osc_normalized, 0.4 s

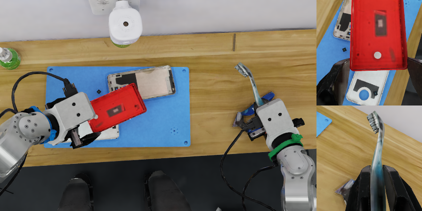R 287 -255 101, 79 20 -58, 43 -86 28, 14. L 250 100 107, 27 -58 -77, -90 -44 1, 65. Camera 144 9 864, 18 -6 -98, 1 -100 6

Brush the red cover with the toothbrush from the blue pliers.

[0.023, -0.174, -0.274, 0.160, 0.148, -0.215, 1.00, -0.015, -0.093, -0.040, -0.003, 0.004, -0.035, 0.41]
